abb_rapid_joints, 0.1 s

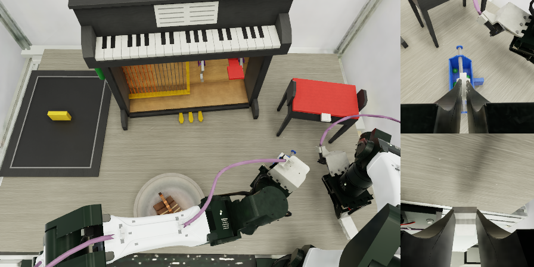R joints -30 86 54 -63 6 -45, 147 -435 65, -14 -3 -99, 27 -96 -1, 28. L joints -77 120 89 13 -33 -9, 220 -252 172, 71 -66 -26, -68 -73 -1, 8. Camera 12 -44 826, 43 -2 -90, 0 -100 2
T_ROB_R: MoveAbsJ [-29.7,86.2,53.9,-63.5,5.5,-45.0], vmax, fine, tool0;
T_ROB_R: g_MoveTo 27.6;
T_ROB_L: MoveAbsJ [-76.9,120.2,89.3,13.2,-32.7,-9.3], vmax, fine, tool0;
T_ROB_L: g_MoveTo 7.8;

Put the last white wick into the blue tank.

T_ROB_R: MoveAbsJ [-29.6,86.0,53.7,-63.2,5.5,-44.8], vmax, fine, tool0;
T_ROB_R: g_MoveTo 0.0;
T_ROB_L: MoveAbsJ [-76.4,121.8,90.6,16.6,-34.8,-10.8], vmax, fine, tool0;
T_ROB_L: g_MoveTo 0.0;
